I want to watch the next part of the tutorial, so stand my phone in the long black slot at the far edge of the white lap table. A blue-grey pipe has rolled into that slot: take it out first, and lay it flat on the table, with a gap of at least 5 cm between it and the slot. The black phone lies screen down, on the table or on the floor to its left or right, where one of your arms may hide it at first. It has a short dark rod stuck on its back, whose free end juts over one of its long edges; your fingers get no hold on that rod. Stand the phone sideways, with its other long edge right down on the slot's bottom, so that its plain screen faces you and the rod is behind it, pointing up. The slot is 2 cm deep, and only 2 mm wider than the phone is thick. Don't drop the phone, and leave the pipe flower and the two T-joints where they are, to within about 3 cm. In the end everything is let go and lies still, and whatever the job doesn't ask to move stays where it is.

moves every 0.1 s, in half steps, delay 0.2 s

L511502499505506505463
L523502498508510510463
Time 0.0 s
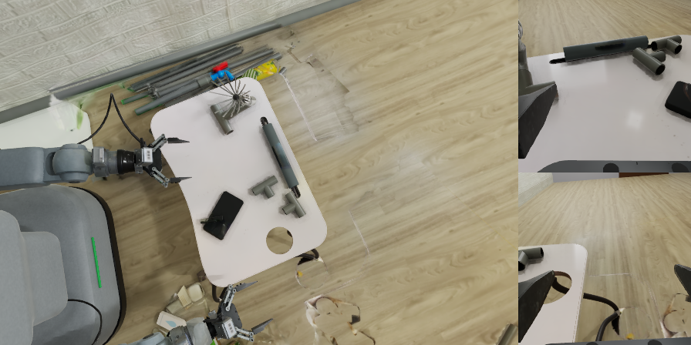C580 R504725198589527536538501407101e352718140 L452727292596527509510499400101e291703279

L549498495516522519472
L567500491524530527491e596528628
L582494496527536530500e631520656
L586500490528538535500
L588498497530538535500
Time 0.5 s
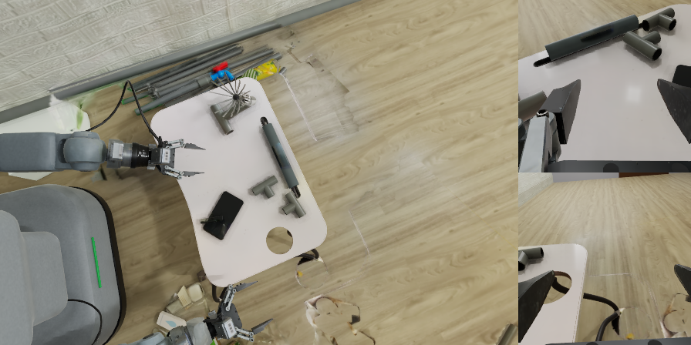C580 R504725198589527536538501407101e352718140 L463730290588547495487513402065e309701301

L584504502534540536500
L580514518537538539500e727262664
L586518526538540544500e733254597
L597516556544542550500e742232554
L607514587551546556500e752222511
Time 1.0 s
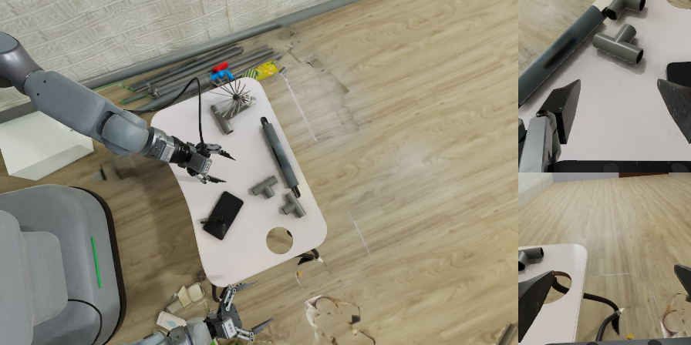C580 R504725198589527536538501407101e352718140 L480731281570568480454522414065e351674342

L620506620558550560500e756232467
L632496646565552559500e756244421
L638478669568548554500e740272381
L636460668564540547500e707326349
L607458631546524529500e639400370
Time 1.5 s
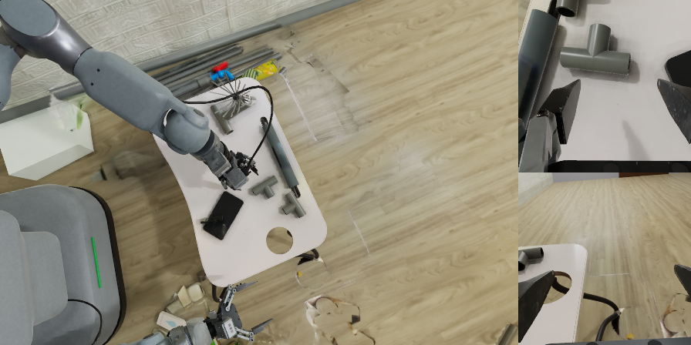C580 R504725198589527536538501407101e352718140 L496740282532592478418516445065e391645338

L570476579528514518500e585460403
L530494541512504508500
L509500519
L500502508
L499502504
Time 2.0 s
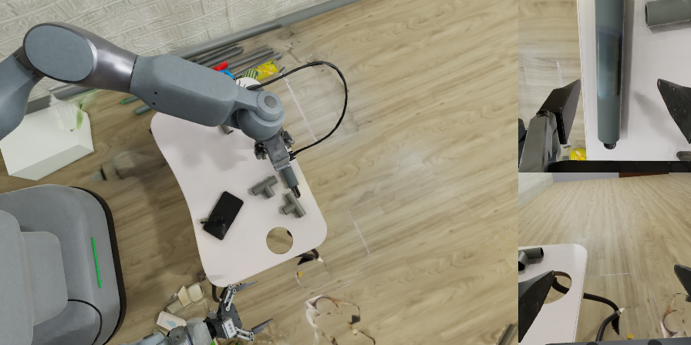C580 R504725198589527536538501407101e352718140 L510734298516599496409513460065e416627318

hold
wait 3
L503514505
L504526507
L509550511
L515566512
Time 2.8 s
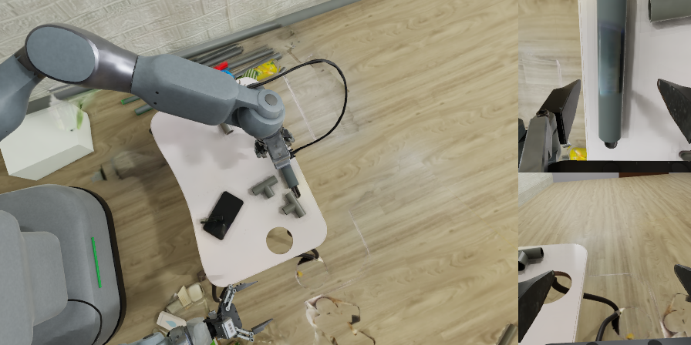C580 R504725198589527536538501407101e352718140 L510737300516599496409513460065e416629317

L514570510
L511562507502496501500
L510538501
L507522498
L506506500
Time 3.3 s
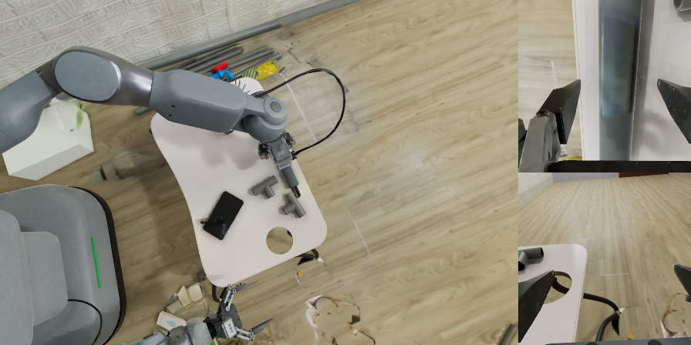C580 R504725198589527536538501407101e352718140 L513751301515599497410513459065e419638314

L504502499
L503500497
L503500497
L503498497
L503498497
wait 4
L500500500499500498460
L500500500499500498460
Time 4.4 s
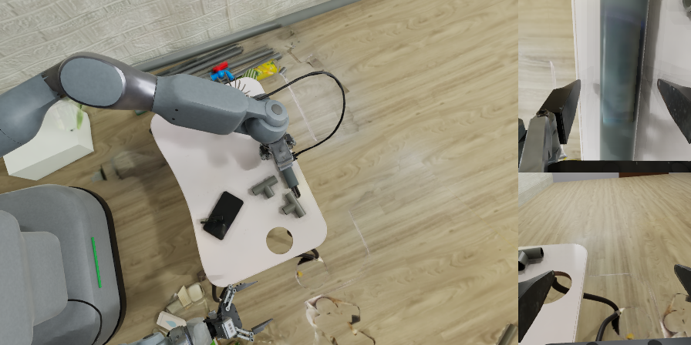C580 R504725198589527536538501407101e352718140 L514752301516599497410513459065e420640312

L498500501500500500460
L500500500500500500465
L500500500500500500468
L499500502500500500468
L499500502500500500468
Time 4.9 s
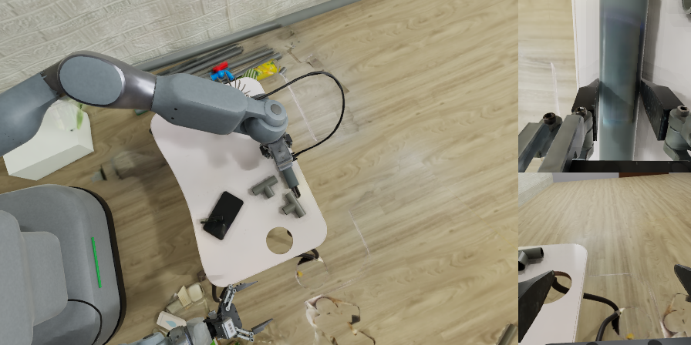C580 R504725198589527536538501407101e352718140 L514752301516599496410514459033e420639313

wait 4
L498486501
L498472501
L490450499500494500490
L478438496500488500490
L453446489500476500490
L432462483500466500490
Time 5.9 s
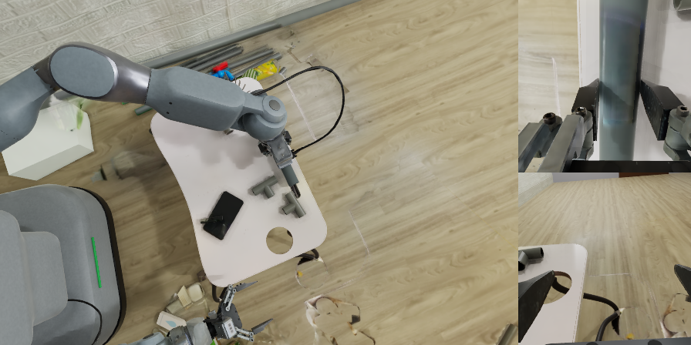C580 R504725198589527536538501407101e352718140 L511744302516599498412513454033e417633316

L405484476498460501490
L392494477499456502490
L378498498506448502490e483350462
L361502507507442504490e471378476
L357512508507438506490e466420497
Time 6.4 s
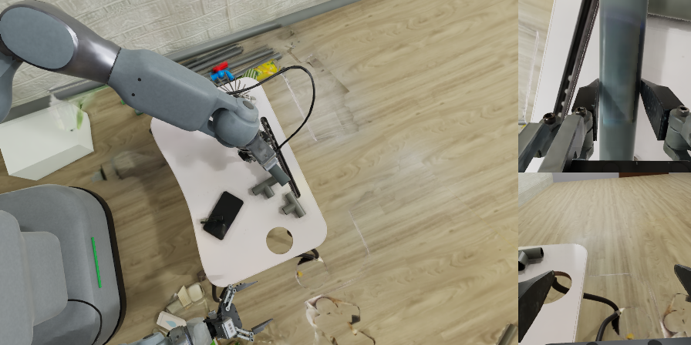C580 R504725198589527536538501407101e352718140 L495738297518598500433513427033e409616322

L363520502505442505490e467452507
L398540495503458505490
L433554494501472502490
L466556495499484502490
L478550498499492504490e531506469
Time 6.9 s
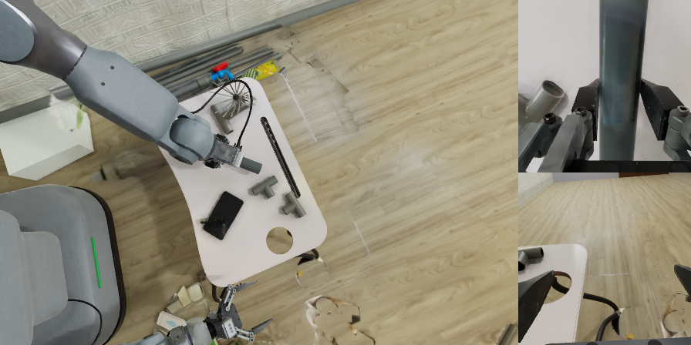C580 R504725198589527536538501407101e352718140 L471744297515598510470514406033e406603320

L494530500e530490458
L500514506
L502504507
hold
Le505496491
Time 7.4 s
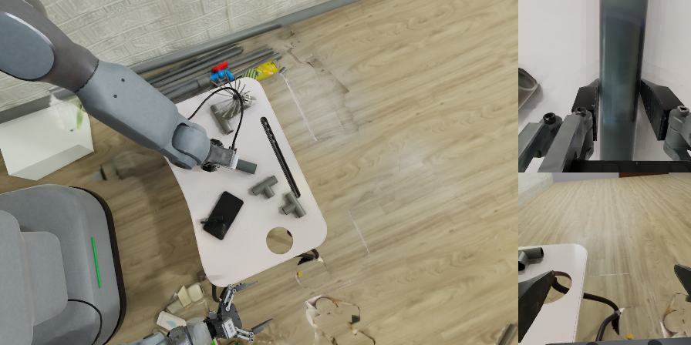C580 R504725198589527536538501407101e352718140 L468751297513599510474513404033e410604316

Le505496491
hold
hold
hold
R490500514497494503490 L500500500500500500520
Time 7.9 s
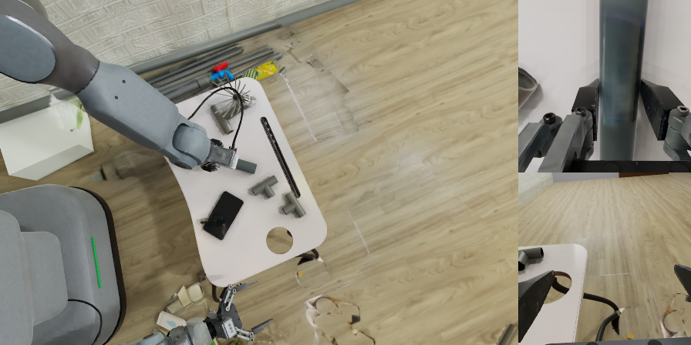C580 R504725198589527536538501407101e354718138 L468752297513599510473513405033e411604315

R480500526495488509490 L501500498500500500520
R462496554487476517493e544488437 L501500498500500500518e511486476
R450492576482466522500e573484423 L500500500500500500506e512484472
R440488591476460527500 L499482504502502499500
R434492598475458530500 L498466501
R425516593463458537500e808290329 L499442498504512493500
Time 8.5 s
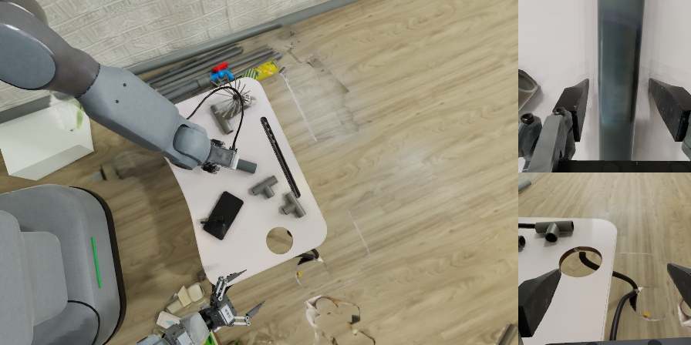C580 R494726213574545551556502417092e370710125 L468751297513599510473514405051e410600312

R414536595457458544500e811274415 L501430498508522488500
R413556582446460545500e801264498 L492438492512536480500e462434486
R421566570438462543500e786250570 L485452488515546475500e464442488
R429572561434466536500e751260621 L467466478517550476500
R441570554432468527500e717266663 L462470471518548474500
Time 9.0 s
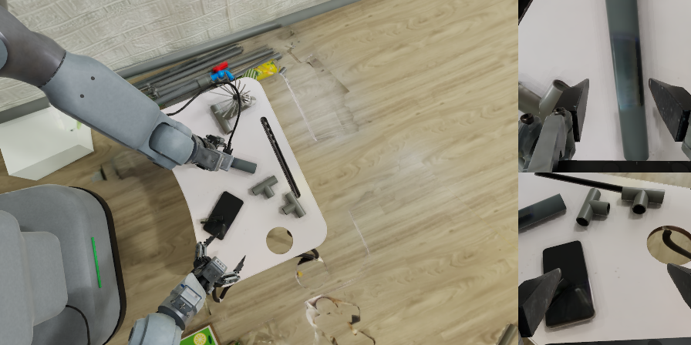C580 R476728239541571558578506438092e421678110 L470735297532594514454528416051e403589312

R466554532444476516500e652314648 L461474469518548474500
R494534513460486503500e587374613 L457476467517550476500
R516512500485496496500 L458476472518550478500e482486503
R506506500 L457476474519550476500e488492505
R502502499e509460513 L459476474517548476500
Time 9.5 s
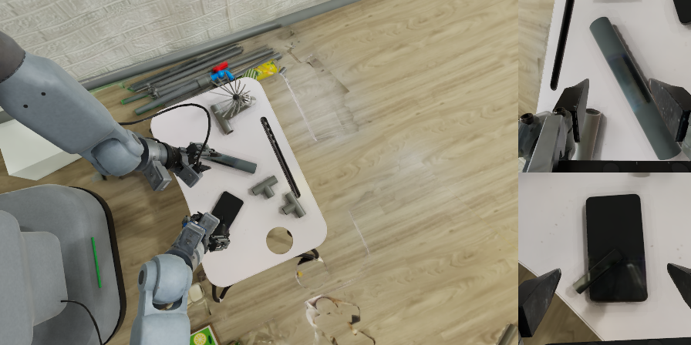C580 R466738249521591536587499451092e452647132 L466726289561579507433556451051e398583312

Re512448516 L456480478517548478500
R504500499 L460480479519548476500
L461480483519546476500e501510511
Re508454517 L459484483520546479500e497514520
Re510436524 L466480489521546477500
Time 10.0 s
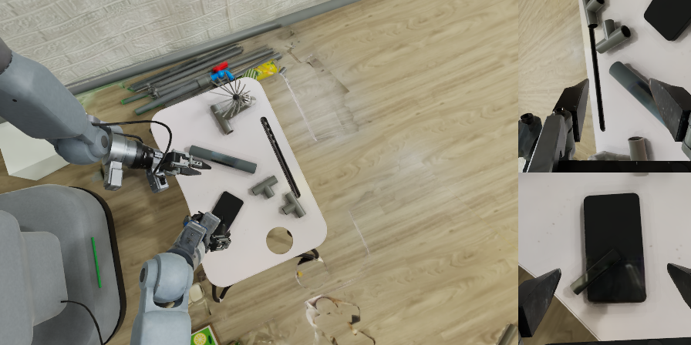C580 R467739249521591536587500450092e454641135 L460717280579559485439579493051e397583313

R505498497 L468482487519544476500
L471486492518542478500e496510514
Re504450522 L477494500516530486500e483506522
Re505440526 L489496509511516491500
R505496497 L494500507507508498500
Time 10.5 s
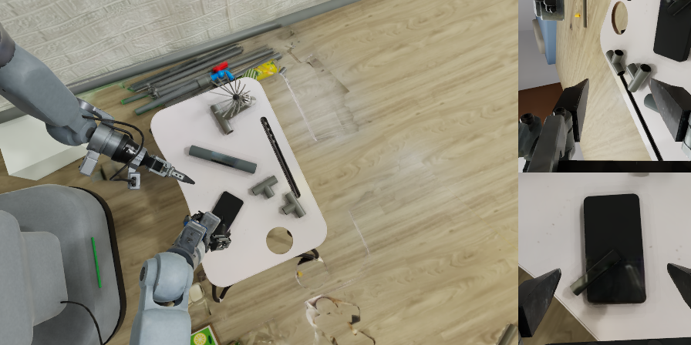C580 R466739249521591537587500450092e455635137 L454710274580545461462589525051e397586316

L495508511e496496501
L495508509e495496503
L497506510
L496506507
L496508507
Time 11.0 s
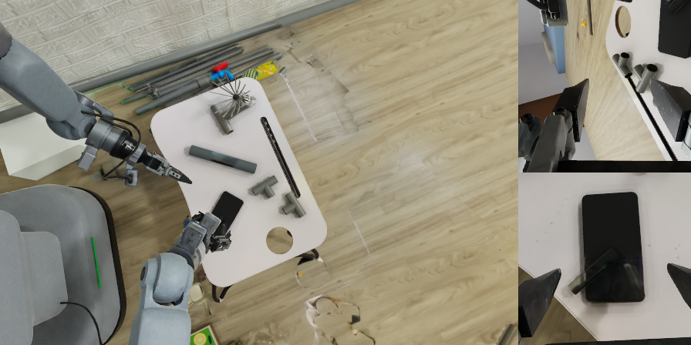C580 R467739248522591536587499450092e455630139 L454709274580543458466590528051e395586318

L496506505
L497504503
hold
hold
hold
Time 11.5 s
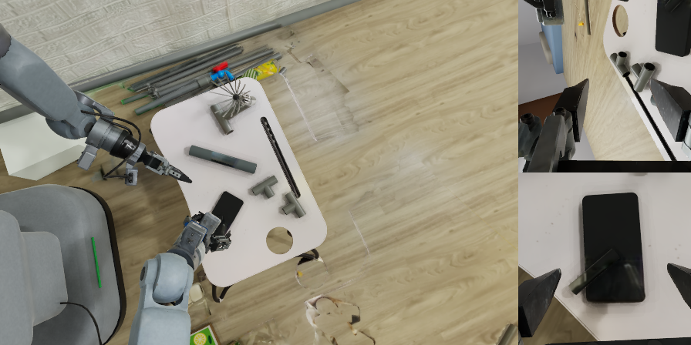C580 R467738249522591536587499450092e456629140 L453710274580545459465589529051e395586318

hold
R503512505
R506526508
R511548511
R517564515e511516544
R515562514e510510546
R516550509
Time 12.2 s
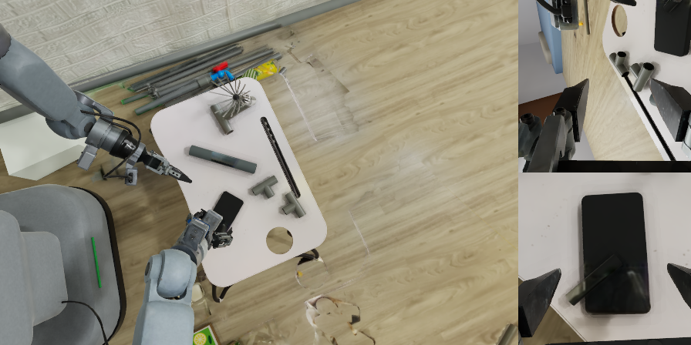C580 R468746252521590537587500451092e457632144 L453710274580545459465589529051e395586318

R513530506
R507520504
R506508502
R504504499e500492508
Re500492506
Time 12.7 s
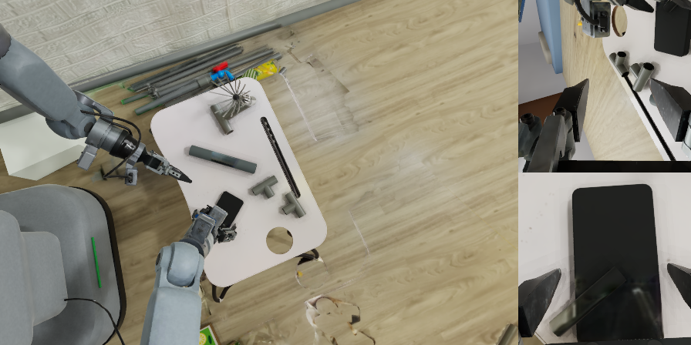C580 R470753254521591537587500450092e458634150 L453710274580545459465589529051e395586318

R504500499
R504500499
hold
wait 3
R500500500500498500460
R500500500500498500460
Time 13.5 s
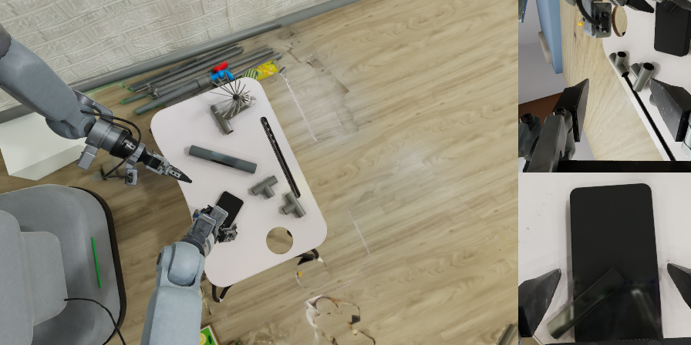C580 R470754254521591537587500450092e458634151 L453710274580545459465589529051e395586318

R501502498500500500460
R501502498500500500460
R501500498500500500460
R500500500500500500460
hold
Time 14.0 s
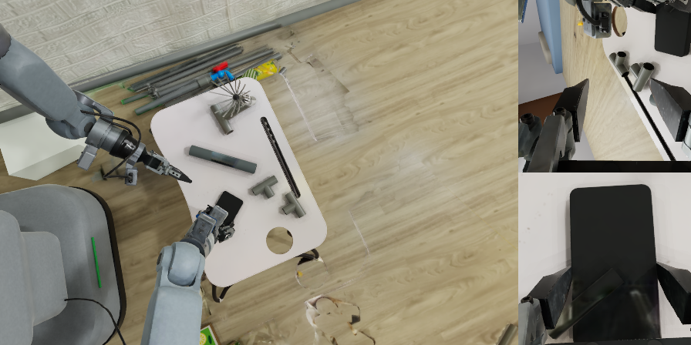C580 R470754254521591537587499451071e458633150 L453710274580545459465589529051e395586318

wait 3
R500482500501498502490 L500500500500500500493
R500464500503498503490 L500500500500500500493
R500424508517492515490 L507502498500500500494e480508526
R493394519528484526490 L512506495e475514532
R502378521535482532490 L521502491
R502378530540480536490e481468449 L524506490
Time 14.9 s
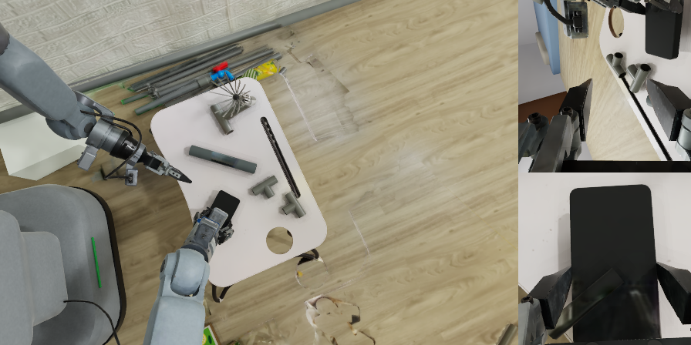C580 R468742254508588546589514457071e456629144 L454711274579546459463589529045e393587320

R506410522530486527490e489474478 L521508491e491520525
R513440512520492516490 L518506495e481520530
R507472506510496509490 L511500497
R507488504 L507498498
R501494504
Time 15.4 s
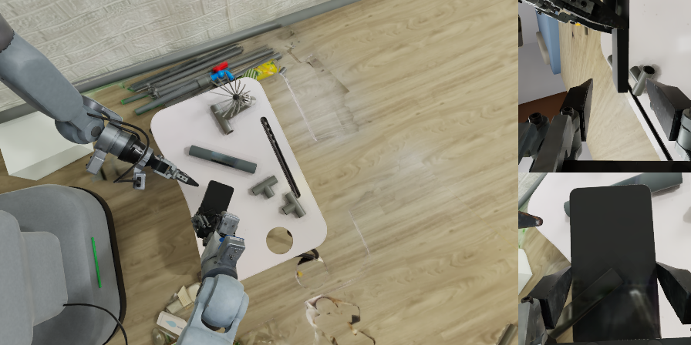C580 R467723258483575564587541474071e453623135 L457713272579545459464589529045e391590325

R498494506
R498494506
R499496504
hold
hold
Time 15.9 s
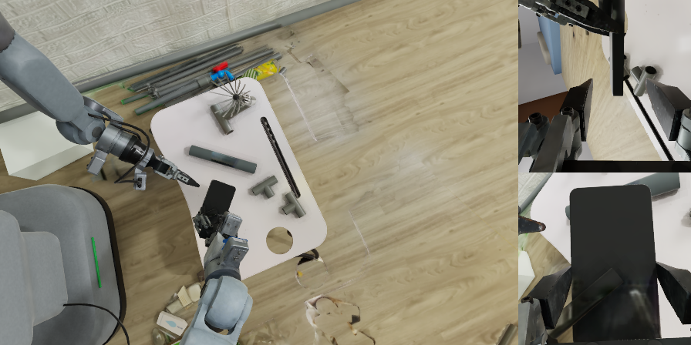C580 R468722259483575565587542474071e453624135 L458713272579545459464589529045e391591326

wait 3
L507504498
L514510495
L528520487e505530518
L540526482498498501500e509540521
L548524478
L548524476
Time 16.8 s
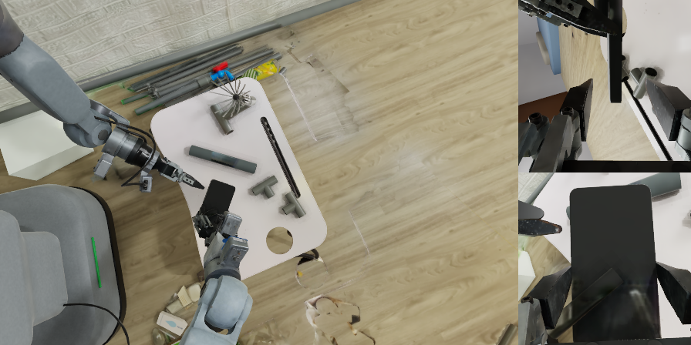C580 R468722259483574565587542474071e453624135 L463716270579545459464589528045e393595327

L536520481
L525512486e512520503
L512506495e500510506
L505500497
hold
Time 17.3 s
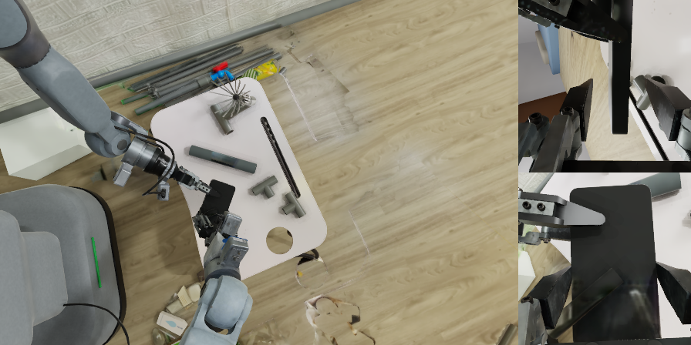C580 R468722259483574565587542474071e453624135 L470720266580545459464589527045e397601328

hold
hold
L500500500500500500460
L500500500500500500460
L500500500500500500467
L500500500500500500487
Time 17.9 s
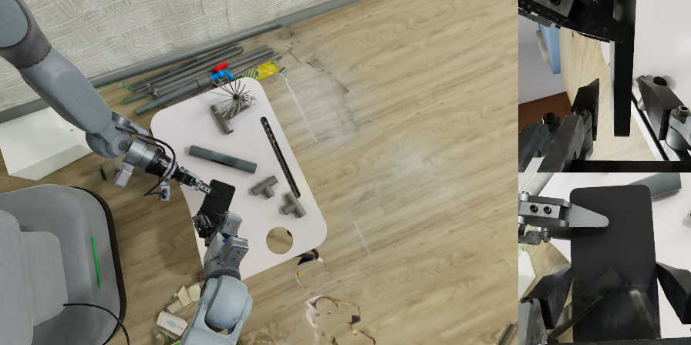C580 R468722259483574565587542474071e453624135 L471720266580545459464589527013e397602328

L500500500500500500490
L500500500500500500490
L500500500500500500490
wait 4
R500500500500500500524
R500500500500500500524
R500500500500500500522
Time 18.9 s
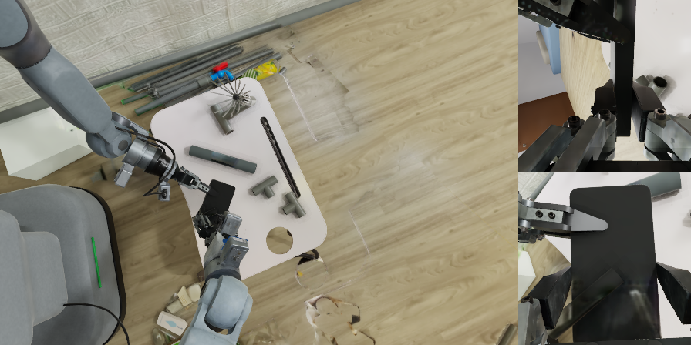C580 R468722259483574565587542474072e453624135 L471720266580545459464589527012e397602328

R501502498500500500508
R501502498
R501502498
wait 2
R502494492
R504484485
R509464467
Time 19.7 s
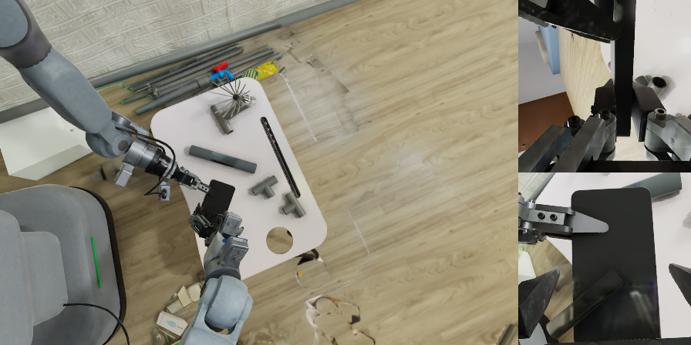C580 R468722259483574565587542475094e452622134 L470720266579545459464589527012e397602328

R510450455e476444473
R518444441e470436465 L508502508500496508490
R521446431 L517504515498492514490
R528456421 L540502530495482526490
R528460421 L553504541494474538490
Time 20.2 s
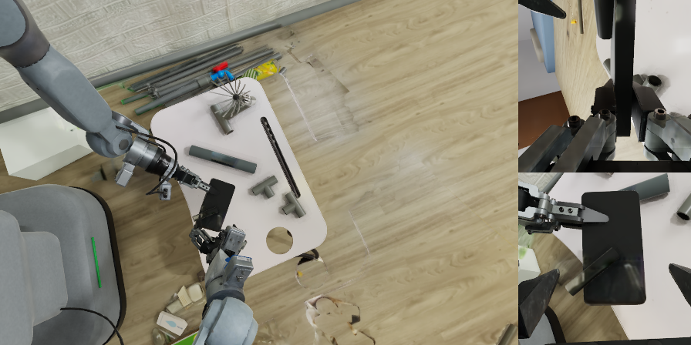C580 R471710247483574565587542475094e447613127 L471721268578549462458587526012e396599327

R529468425e466462466 L568496548495472542490
R532470430e469460477 L574494549495472542490e492468483
R525480447 L577496552494470544490e505484483
R520486464 L576498554492468543490
R507494483e493472509 L576504554494468544490
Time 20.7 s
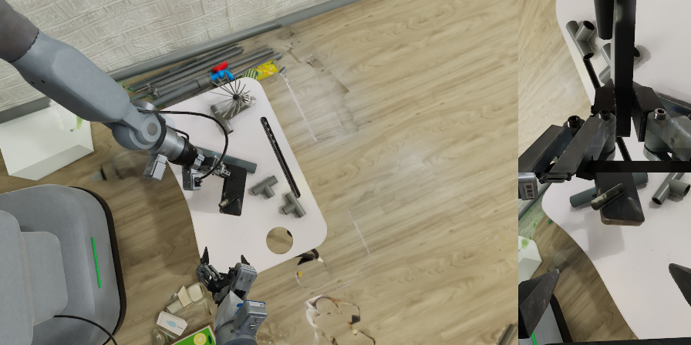C580 R478702229483574565587542475094e440606119 L483726280559577477421562504012e396593322

R504498495e497466518 L573514557494468544490
L573520559494468544490
L574524564494468544490
L573526559495468542490e580596464
Re499472520 L571528557496470538490e580622460
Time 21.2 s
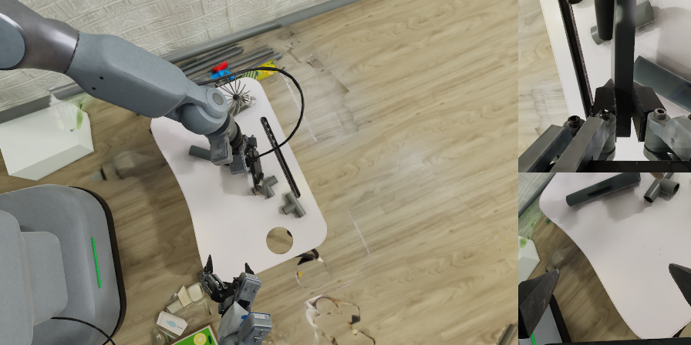C580 R479702227483574565587542474094e439602120 L497731293526595484405522476012e409600313

Re499466527 L565532543497478526490
R501502496 L557534532498486514490
L538526519498492506490
L527518514
Re497478518 L514506504
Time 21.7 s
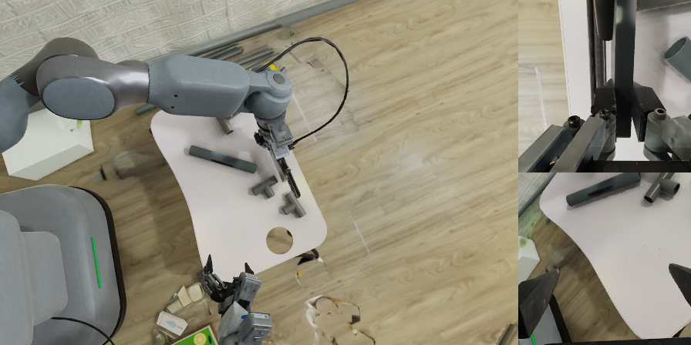C580 R478702227483574565587542475094e439599122 L509739303506599484408500460012e423622304

Re497478518 L505502497
L499498496
L499500496
L498500493
L498500493
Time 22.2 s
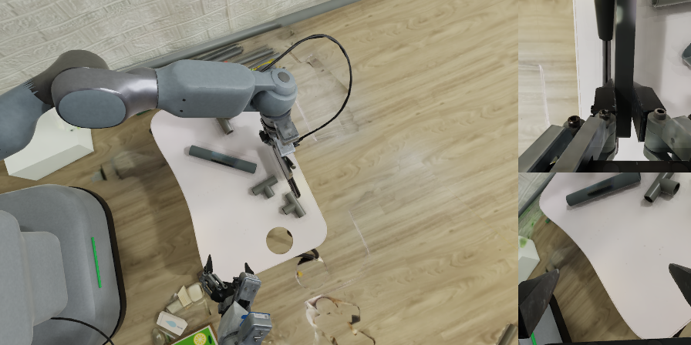C580 R479702227483574565587542475094e439597124 L511740304507598484408500460012e425627303

L499500496
hold
hold
hold
hold
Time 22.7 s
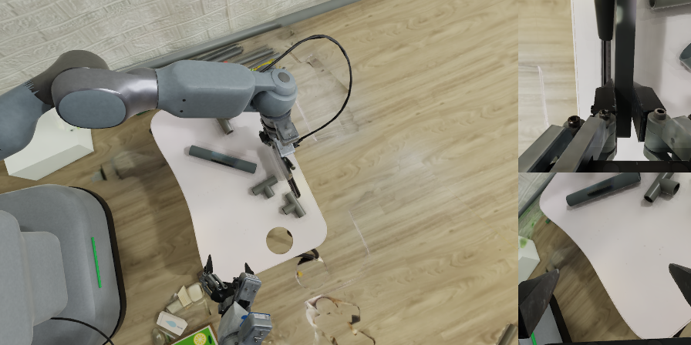C580 R479702227483574565587542475094e439597124 L511740303507598484408500460012e425628303

L502504501
L505510504
L505510504
L507512504
L507512504
L505512504
L501512502
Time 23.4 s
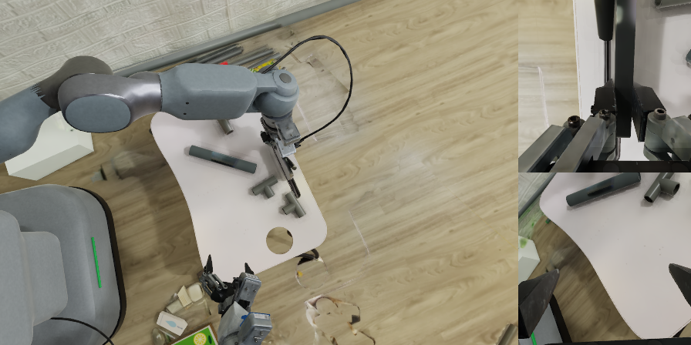C580 R479702227483574565587542475094e439597124 L512743303507598484408500460012e426631302

L502512501
L502512501e498518508
L502512501e495518509
L500512500
L498512506
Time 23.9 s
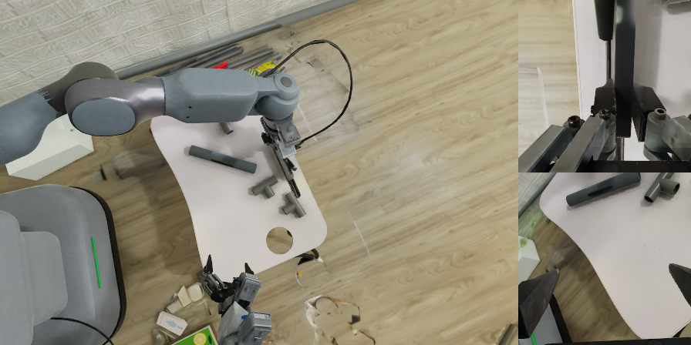C580 R479702227483574565587542475094e439597124 L512746303507598483408500461012e426635301

L500514508
L500516506
L501512504
L500512500
L501514502
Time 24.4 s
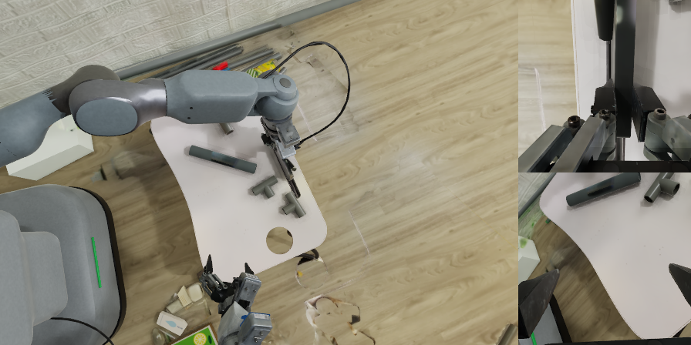C580 R479702227483574565587542475094e439597124 L512749303507598483408499460012e426638302

L501514502
L499512502
L500500500
hold
hold
